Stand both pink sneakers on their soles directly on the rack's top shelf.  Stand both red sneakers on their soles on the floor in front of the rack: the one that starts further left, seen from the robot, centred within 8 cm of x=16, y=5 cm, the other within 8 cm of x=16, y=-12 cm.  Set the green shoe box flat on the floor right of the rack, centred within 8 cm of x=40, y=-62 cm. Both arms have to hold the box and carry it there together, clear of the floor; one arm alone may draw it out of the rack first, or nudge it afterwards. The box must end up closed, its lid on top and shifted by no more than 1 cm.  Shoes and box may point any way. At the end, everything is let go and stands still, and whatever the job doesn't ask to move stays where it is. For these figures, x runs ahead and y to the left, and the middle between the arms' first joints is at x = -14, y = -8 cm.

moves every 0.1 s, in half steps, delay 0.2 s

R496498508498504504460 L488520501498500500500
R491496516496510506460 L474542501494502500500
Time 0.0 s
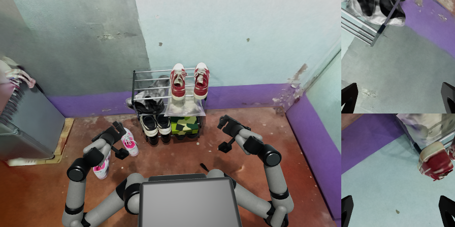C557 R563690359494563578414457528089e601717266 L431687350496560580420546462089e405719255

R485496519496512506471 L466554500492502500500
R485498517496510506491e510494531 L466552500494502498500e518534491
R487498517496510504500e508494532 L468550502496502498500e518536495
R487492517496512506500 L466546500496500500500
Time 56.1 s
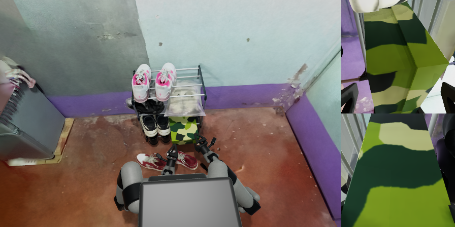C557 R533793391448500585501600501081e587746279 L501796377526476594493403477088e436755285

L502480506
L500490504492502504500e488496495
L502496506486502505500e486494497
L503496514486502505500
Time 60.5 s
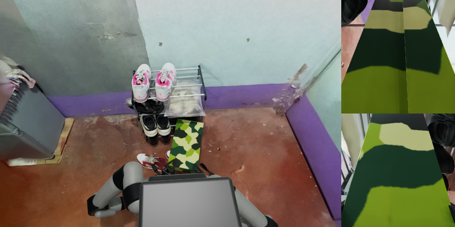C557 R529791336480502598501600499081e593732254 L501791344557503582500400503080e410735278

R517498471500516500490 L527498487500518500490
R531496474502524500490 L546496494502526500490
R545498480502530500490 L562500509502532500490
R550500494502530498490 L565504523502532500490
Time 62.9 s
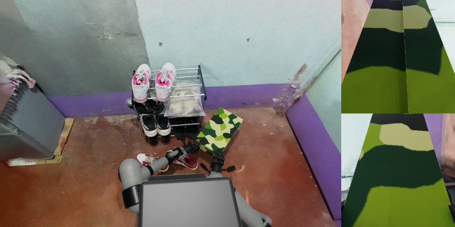C557 R572790364523505597498600495081e590737253 L550791383586506550503400506080e446750309

R547500530498498502490 L549498528
R551496529498496502490 L549496524498498502490
R560496533496494502490e469524488 L557498527496496504490
R553498527496496502490e468526492 L551498521496496504490e556500507
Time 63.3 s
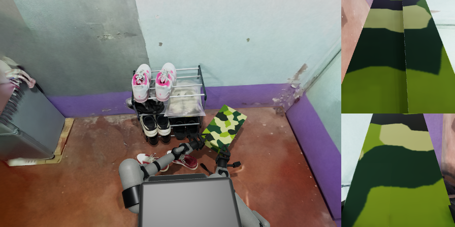C557 R582791371520508598496600492081e587740251 L559792388586509551505401509081e456749314

R553496525496496502490 L551496517496494504490e558500503
R563498525492494502490 L559498517494492504490
R555500519494496504490e472526509 L553498513494494504490
R555492519494496504490e465532514 L553490513494494506490
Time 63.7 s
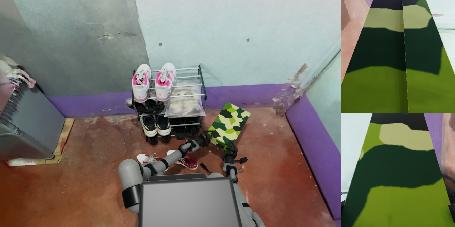C557 R593791376516512598493599489081e582744251 L569791393583513553508401512081e467748317

R563488521492494504490 L559486513492492506490
R557484519494496502490 L554484511494494504490
R557486515492494506490e470532537 L554486507492492506490
R566496507486492509490e459542554 L562494499486492509490
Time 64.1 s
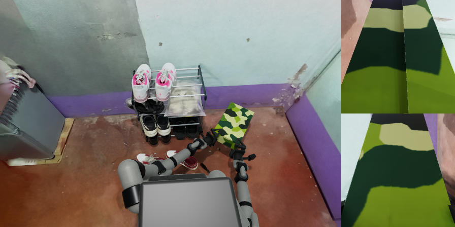C557 R604788379512517598491598484081e577749254 L580789395581518556510402517081e478744320

R552496505490496507490 L546494498490494507490
R518520495488496507490 L517520485486494509490
R499554480477492511490e483514523 L497552470477492513490
R499546480482494509490e475518521 L493550474482494509490
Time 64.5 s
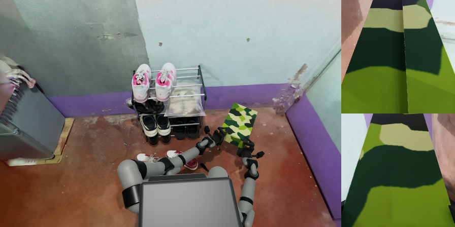C557 R613788380507525597486596476081e572754261 L588788395577527558515404525081e486740321

R491546482486496507490 L487548479486496507490
R485548487486496507490 L481552479486496509490
R483552485484496507490 L481552477486496509490
R485552483486496507490e479512515 L483550479486496507490
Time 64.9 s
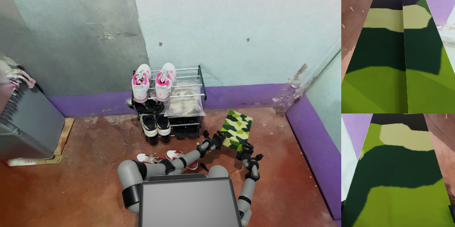C557 R611798376502536593481592465081e569756264 L586798390573538556520409536081e487741319

R487544483488498505490e475514517 L485544483490498505490
R489538485490498505490 L487538483490500505490
R491530490492498504490 L491530488492498504490
R492526492492498504490 L491526490494498504490
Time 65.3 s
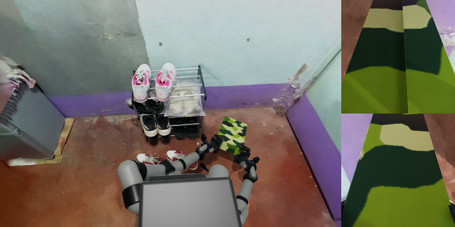C557 R608807373499543590478588457081e567757265 L582807387570546554523413544081e487742318

R494520492494500502490e486508509 L494520492494500502490
R496514494e483508511 L498512494
R498512494 L496514494
R498510496498500502490 L498512494498500502490
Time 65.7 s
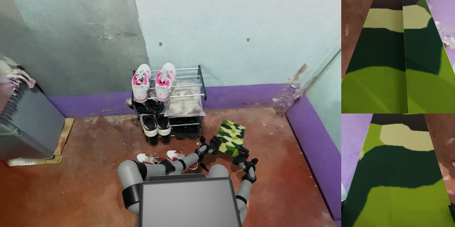C557 R607810372498547588477586454081e566758266 L581811385569549553524415547081e487742319

R498512496 L496514494496500502490
R496514494496500502490 L496516492
R496510496 L496514492
R498506498e490504507 L498508496
